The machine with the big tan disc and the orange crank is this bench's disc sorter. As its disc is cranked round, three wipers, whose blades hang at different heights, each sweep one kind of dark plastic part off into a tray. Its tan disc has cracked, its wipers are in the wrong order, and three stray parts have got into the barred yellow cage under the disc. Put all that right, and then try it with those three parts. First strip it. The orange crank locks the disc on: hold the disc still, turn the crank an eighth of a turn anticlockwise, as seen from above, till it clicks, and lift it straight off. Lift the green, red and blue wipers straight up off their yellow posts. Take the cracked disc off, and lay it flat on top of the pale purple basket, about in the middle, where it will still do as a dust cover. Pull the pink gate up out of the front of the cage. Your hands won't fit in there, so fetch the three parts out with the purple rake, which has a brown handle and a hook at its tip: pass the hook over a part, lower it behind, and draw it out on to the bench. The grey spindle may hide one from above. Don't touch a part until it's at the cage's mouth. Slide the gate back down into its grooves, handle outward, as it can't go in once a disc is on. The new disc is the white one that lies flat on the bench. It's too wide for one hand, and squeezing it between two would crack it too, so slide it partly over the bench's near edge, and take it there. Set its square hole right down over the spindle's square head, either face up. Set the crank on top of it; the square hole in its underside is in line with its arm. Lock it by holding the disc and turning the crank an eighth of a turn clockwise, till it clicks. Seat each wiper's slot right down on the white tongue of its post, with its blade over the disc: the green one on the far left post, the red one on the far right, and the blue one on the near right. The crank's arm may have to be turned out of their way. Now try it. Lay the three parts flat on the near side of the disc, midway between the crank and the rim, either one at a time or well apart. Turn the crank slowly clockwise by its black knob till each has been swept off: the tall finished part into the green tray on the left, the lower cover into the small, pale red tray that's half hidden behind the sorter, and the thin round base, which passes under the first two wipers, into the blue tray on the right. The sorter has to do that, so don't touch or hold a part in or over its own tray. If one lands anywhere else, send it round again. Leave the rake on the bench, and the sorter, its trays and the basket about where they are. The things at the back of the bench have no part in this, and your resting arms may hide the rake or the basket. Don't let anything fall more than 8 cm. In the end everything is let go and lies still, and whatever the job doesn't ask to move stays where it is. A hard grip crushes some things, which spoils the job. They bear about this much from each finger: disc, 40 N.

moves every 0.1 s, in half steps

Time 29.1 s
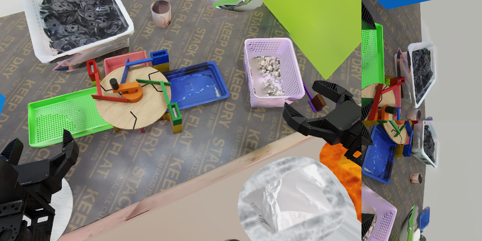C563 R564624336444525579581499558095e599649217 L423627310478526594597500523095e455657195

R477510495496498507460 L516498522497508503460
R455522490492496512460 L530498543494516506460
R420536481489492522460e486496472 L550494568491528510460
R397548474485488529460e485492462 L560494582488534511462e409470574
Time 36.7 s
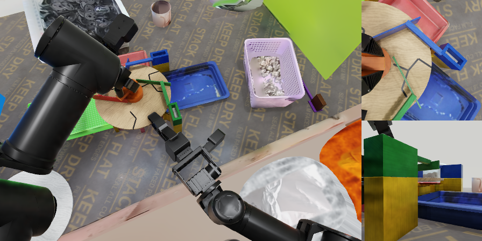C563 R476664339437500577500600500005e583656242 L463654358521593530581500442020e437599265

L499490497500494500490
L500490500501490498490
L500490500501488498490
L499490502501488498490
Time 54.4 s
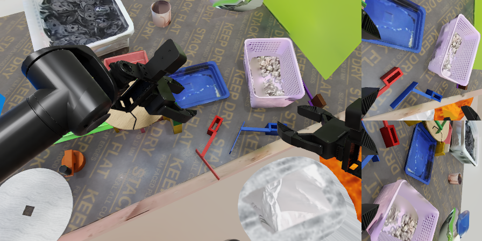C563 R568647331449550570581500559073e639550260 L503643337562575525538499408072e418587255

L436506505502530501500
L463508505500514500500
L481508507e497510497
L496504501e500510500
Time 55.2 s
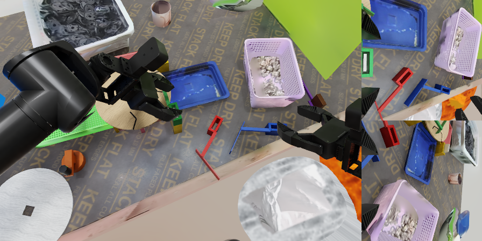C563 R568647331449550570581500559073e639550260 L497643337564575520529500404072e416587253

hold
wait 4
L511524504
L525546508
L524556503
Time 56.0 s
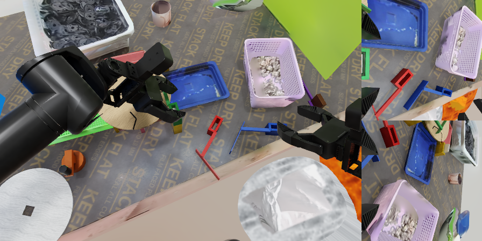C563 R568647331449550570581500559073e639550260 L500649339564574520530500404072e418590254

L514554502
L504542501
L503532497
L500516500500500500460
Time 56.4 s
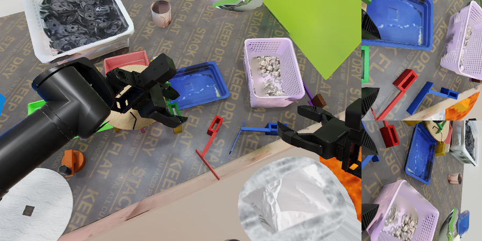C563 R568647331449550570581500559073e639550260 L500656339564575520530500405069e419594255

L502506501500500500460
L502500501500500500460
L500500500502500501460
L500500500502500501460
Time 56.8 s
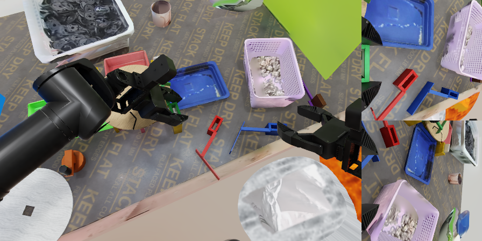C563 R568647331449550570581500559073e639550260 L501656339564574520530500405056e419594255

L500500500500500500460
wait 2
L504486501
L506472502
R474500502513492492460 L506446502
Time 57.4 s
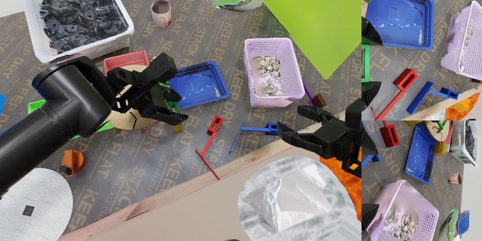C563 R567647331449549571580498560070e639552260 L501654339563575519530499405056e419593255

R447500502526484485460 L505428504
R426498502535478484460 L494434494503488499490
R420498502540474479474 L483450482503476499490
R417496503541474477487 L469472465503464499490
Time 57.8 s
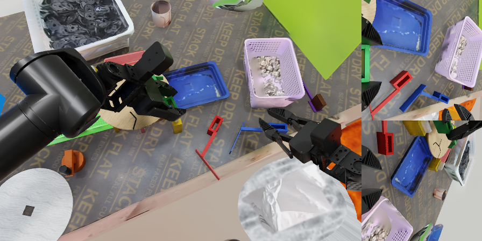C563 R553648330444539573567469568027e642564265 L497645337560575529544500410056e415590251

R417494505541474477494 L463484457503452499490
R411494501541474477500 L460494447499450497490e463554446
R411494501541476477500 L464490449501452498490e474562450
R405492501541478477500 L465490453501450496490
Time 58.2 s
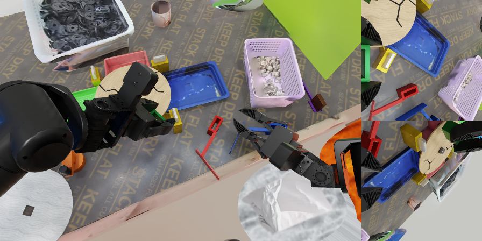C563 R535648331437528572545437564023e641582270 L487644328543575550575501434056e407598241

R399492500543482476500 L464492455501450496490
R391488499545486477500 L460496456501448498490
R385490497544490474500 L460498456501448498490
R382492496542498473500 L457504457501450498490
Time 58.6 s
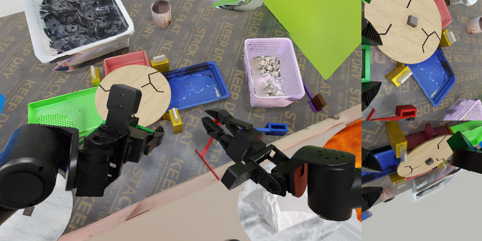C563 R513647331435517574523411540023e630611275 L477644319520575564595501469056e403605231

R377494492541502475500e370654532 L456508459501450498490
R371506489541506475500e342624542 L453516462499450497490
R371518490545510472500e317590555 L453520464499450497490
R389546486534504477500 L448526471499448497490
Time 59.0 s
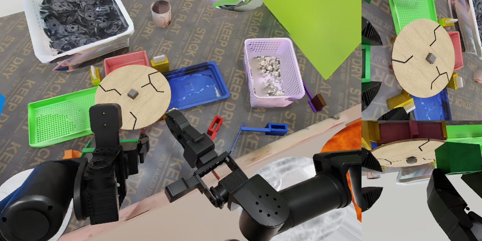C563 R488648330441504581507401510023e601635282 L465647313493574567600500509056e402610224

R420576494527502481500 L449530475501450498490
R462580501514504488500 L445536482500450500490
R487568502506502495500e484534459 L445538487499448497490
R499540504e503524465 L437536493499448502490
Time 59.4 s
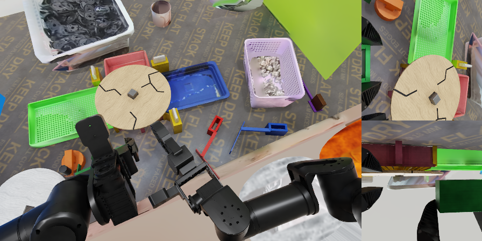C563 R480662329442500582500400500023e589642279 L455655310472576559589498545056e402606226

R503516503 L422534496501444504490e507340597
L407540496500438506490e535352608
L396538498501434509490e552386600
L410538501503446509490e548444572
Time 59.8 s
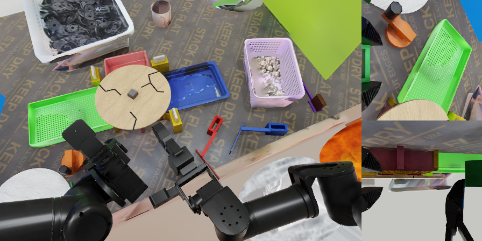C563 R480663329442500582500400500023e590643277 L440663308450576542564499577056e407585244

L438538503502464507490
L473536500499484502490
Re504508487 L494528500
Re505508485 L501520503e521486521
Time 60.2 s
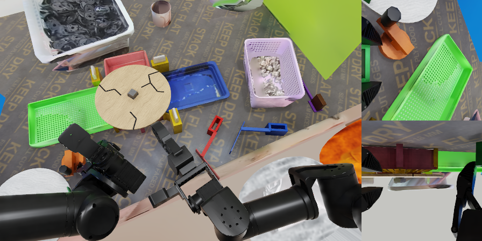C563 R480662329443500582500400500023e590644276 L434671308444575536554500584056e411586248

R502504501 L501518503e523480526
L501502504
hold
hold
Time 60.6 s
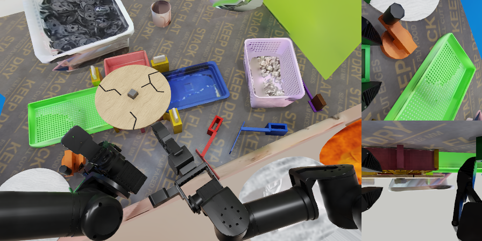C563 R480663330443500582500400500023e590644276 L434672308444575536555500584056e413584251

hold
hold
hold
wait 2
R493506510
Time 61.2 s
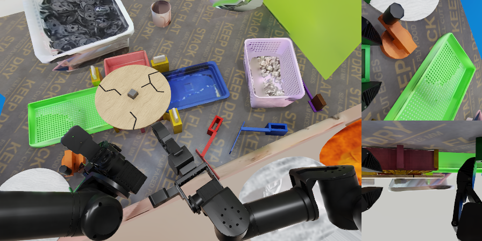C563 R480663330442500582500400500023e590644276 L434672308444575536555500584056e413584251

R485512520
R483508526
R483500526
R483496526
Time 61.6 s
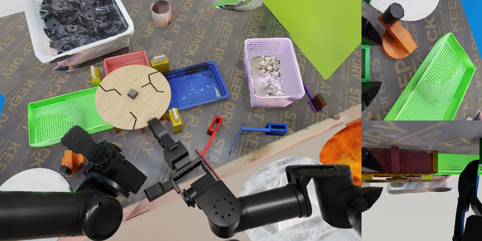C563 R477665334442500582500400500023e587644276 L434672308444575536555500584056e413584251

R485496527
R493496517500498500477
R498496506500498500477
R501498503500500500485
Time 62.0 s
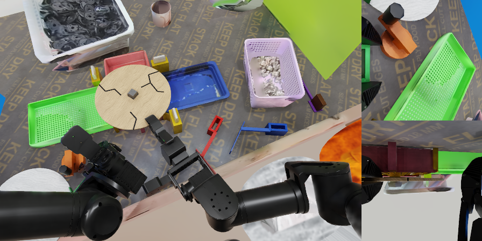C563 R475664337442500581500400500005e586644278 L434672308444575536555500584056e413584251

R499500502500500500495
R499500502500500500495
R499500502500500500495
R499490502 L499498502500500500518
R501482503 L499498502500500500518
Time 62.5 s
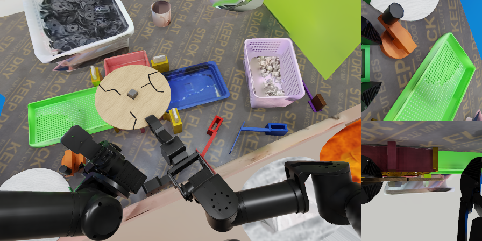C563 R475664337442501581500400501005e586644278 L434672308444574537555500584057e413583251

R502474501 L500484500500500500516
R500470500 L499470497500498500508e512454510
R502454501 L498456499e512440508
R508440502 L499448502
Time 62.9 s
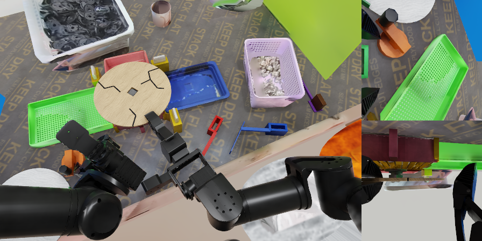C563 R476658337442502581499400502005e588641281 L435665309444574537554499584073e415575252

R529416509 L509450505498508499460
R544402514 L522448511496512499460
R572422517503490503495e603452507 L542464526495524494466e509448497
R592448515503480503495e644438483 L558488535492532493484e514456502
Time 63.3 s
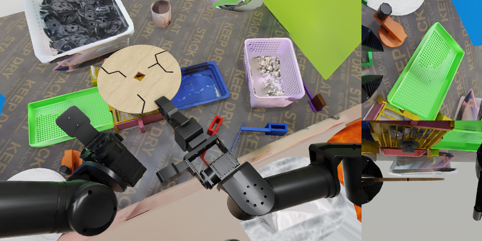C563 R484643339439500579500400500005e599634285 L440658311450577540563500578037e414567250

R619478521500480500495 L562496536491534495495
R622476520502478501495 L561500538492534493500
R623482522504478501495 L561502538494534494500
R623482522504478501495 L561502538494534494500
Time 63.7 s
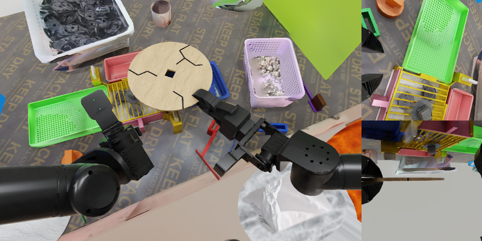C563 R511640343424500566501400501005e631608278 L456658320468582547583501555033e417564251

R624490527503482499495 L562502536491534495500
R625494529503484497495 L559500540491532495500
R625498529503486497495 L555500538494530494500
R626498534503490499495 L548500534494526494500e509510511
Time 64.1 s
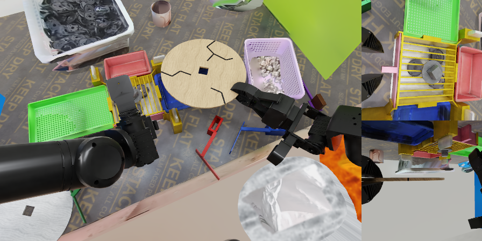C563 R537639348417500555501400501005e640588272 L469659327483586548594500533033e420562253

R624500533501492498495 L524500518497514497500e502512507
R625504536501494498495 L506502508
R625504537 L498504499
R626506538 L498504499
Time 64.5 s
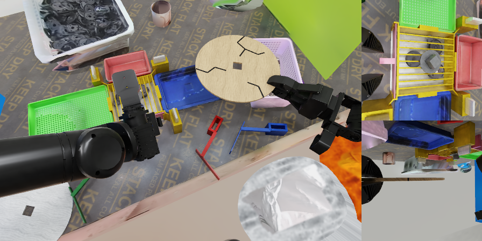C563 R562639354414500551501400501005e642583270 L471658329486586548596499530033e420563254

R625508536 L498504499
R625510536 L498504499
R621508536 L499504497
R620504538
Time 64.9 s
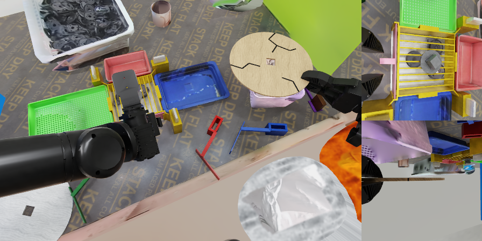C563 R586642360414500551500400501005e640588272 L471659328486587548596499530033e420563254

R591512537
R562520535
R526532529
R505540529e461568530
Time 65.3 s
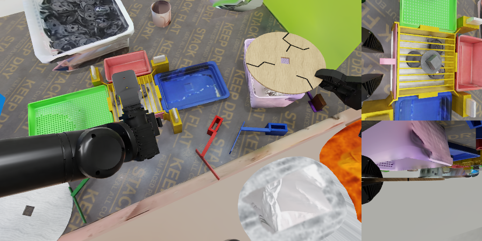C563 R597647365414501551499400501005e635598278 L471659328486587548595499530033e420563254

R496534518e469552519
R505520510
R505508504
hold
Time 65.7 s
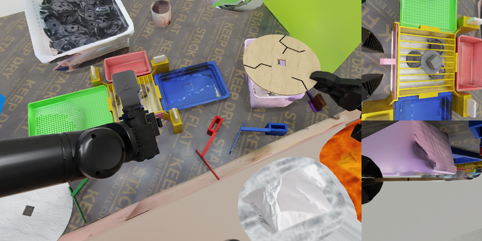C563 R596652367415500552500400500005e630605281 L471659328486587548595499530033e420564254

hold
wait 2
R500498500500500500518 L494524513
R500498500500500500518 L488548525
R513498479500498500515 L487558521
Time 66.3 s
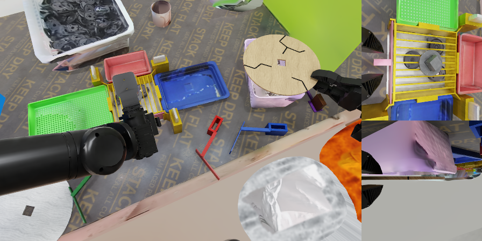C563 R597652367414499552501400500018e631604280 L469665331486587548596499530033e421567255

R526498458501498498506 L491552514
R531502455497508497500 L498540508
R524504457491512495500 L499530504e498532506
R512512468483526493500 L501514503500500500467e496524501
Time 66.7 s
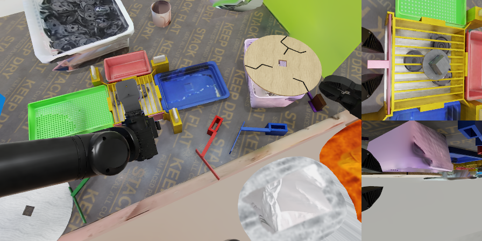C563 R603649361420501560499400501022e639592272 L468672332485587548596500529028e422572257

R505512485478540491500 L502504501500498500467
R497520478472540489500 L501496504500500500477
R496514480474542490500 L499496504500500500488
R497510484476542490500 L499496504500500500488
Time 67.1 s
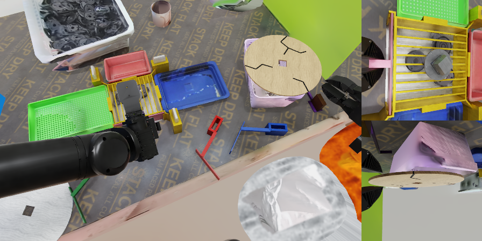C563 R606651361445518582495402518022e641568268 L469673332485587547596500529012e421573257

R494508486478542491500 L499496504500500500488
R495504488480544491500 L499496504
R493502489479544493500 L499496504
R492500491478544495500e485462500 L499496504
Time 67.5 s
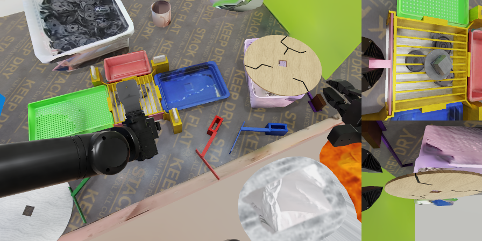C563 R608652359478535591498406535022e639557266 L469673332486587547596500529012e421573257

R491496495478542495500e491476503 L499498502
R491500495475540498500 L499498502
R490496497478542503500
R490496499479542506500
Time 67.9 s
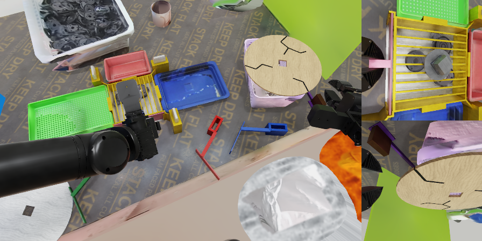C563 R610654358510551585512414550022e639558267 L469673332486587547596500529012e421573257

R489498501478540510500
R492498506477538514514 Le496510499
R498498508478540516514 Le494510498
R499498508481540521511
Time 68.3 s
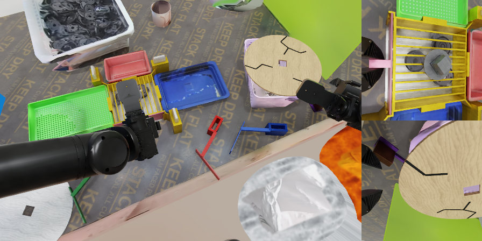C563 R610656356528568568537428558033e641573271 L469672332485587547596500530012e421574257

R499500508479538525500
R504502508481538527500
R504506508481536532500
R507508504481534534500
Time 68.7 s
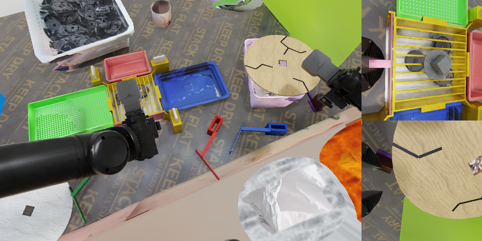C563 R610657356527584548565448555035e639584275 L469672332485587547596500530012e421574257

R506508502483534534500
R506510502484534537500
R508512501484534537500
R511512499482534536500
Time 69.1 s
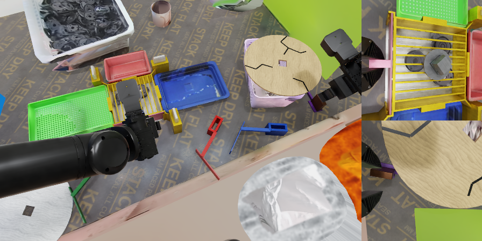C563 R611660356514593533586472543035e638586276 L469672332485587547596500530012e421574257

R506514500482532536500
R506512500485528533500
R504510499488526530500e499498502
R504504501493514515500
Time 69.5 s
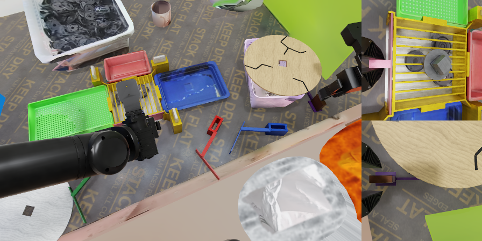C563 R611662356496598521597499525035e637588277 L469672332485587547596500530012e421574257

R506502500
hold
hold
hold
R496524501499498502500 L499482502
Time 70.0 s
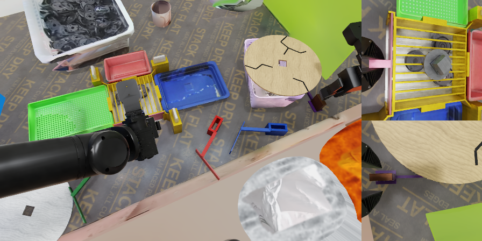C563 R612663356495598521597500524035e637589278 L469672332485587547596500529012e421573257

R492546506499496502500 L499462502
R491550501 L499448502
R492544499500496500500 L502446501
R497536497 L502452501
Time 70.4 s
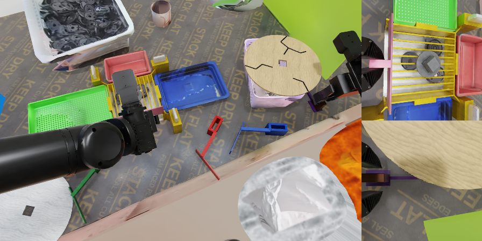C563 R611672357494598521597500526035e636592278 L468663333485587547595500530012e419569254

R495530494 L502458501e487492488
R499516497498500499464 L483460501500506500490e476490476
R499506497498500499464 L471464499499514497490
R500500500500500500474e502486501 L428472509500526500490
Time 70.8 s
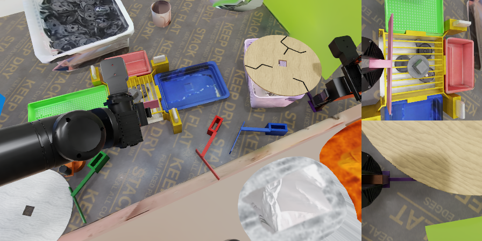C563 R610675357494598520596500526014e636593279 L463654334490586549598499521012e415565249

R500500500500500500486e504482499 L394480517500538500490
R503500499500500500486 L369488517497540501490
R500500500500500500486 L366486518497540503490e466500456
L367486516497538501490e473508466
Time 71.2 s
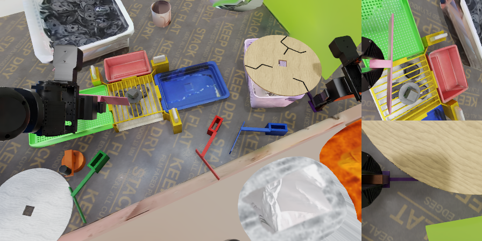C563 R610675357495598520596500526014e636591279 L442651338503586550600500493012e407562240

L374486519498538499490
L400490512497530501490
L422494509497520501490
L463504499498510499490
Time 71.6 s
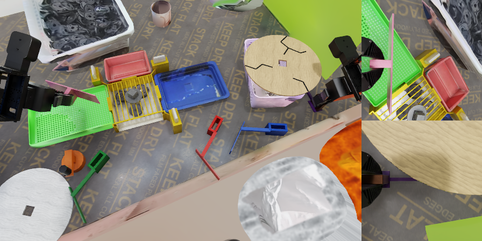C563 R610675357495598520596500526014e636591279 L421647342516586548595500469012e406562237

L489508496e494510498
L504510493
L506510494
L502510492
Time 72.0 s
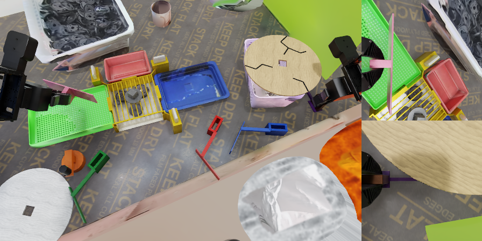C563 R610675357495598520596500526014e636591279 L419647343516586548595500468012e405562237

L502510492
L502508494
L503504497
hold
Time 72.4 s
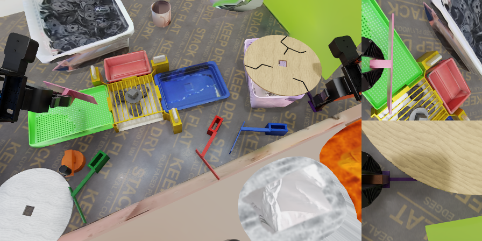C563 R610675357495598520596500526014e636591279 L419648342516587547595500468012e405563237

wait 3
R502476501500504500490
R503452503500510500490
R514426517502526501490
R519414521502540501490
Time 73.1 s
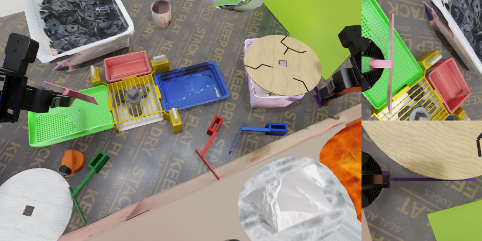C563 R611667357497598520599500517014e636589279 L419648342516587547595500468012e405563237

R515404517502530501490
R510400509502514501490
R494402505502502501490
R485410500
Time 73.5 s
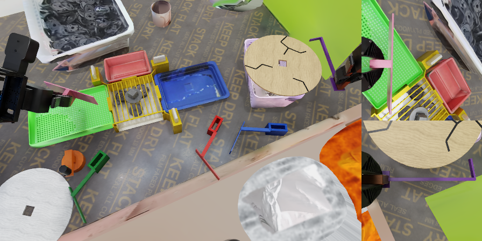C563 R613646358500598520600499504014e636586280 L419648342516587547595500468012e405563237

R448444486501486503490
R421474473501476503490
R399492462500470500490
R389498459501468498490
